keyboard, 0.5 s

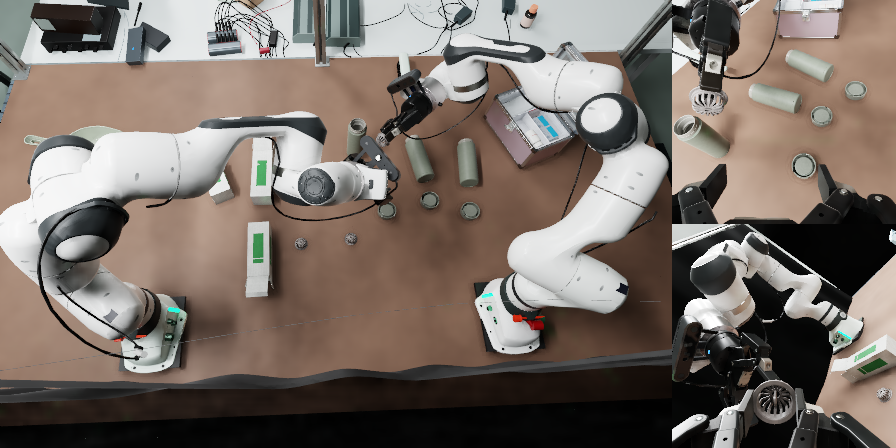R 139 920 631, -67 -3 -74, -45 81 38, 42. L 116 931 513, 43 77 48, 59 16 -79, 85. Camera 1226, 1 93 38, 100 -1 0

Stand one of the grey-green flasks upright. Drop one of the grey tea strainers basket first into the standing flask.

R> a9 f33 w59 i21 e1 l24 x41 L> d24 f85 w13 k19 q21 x1
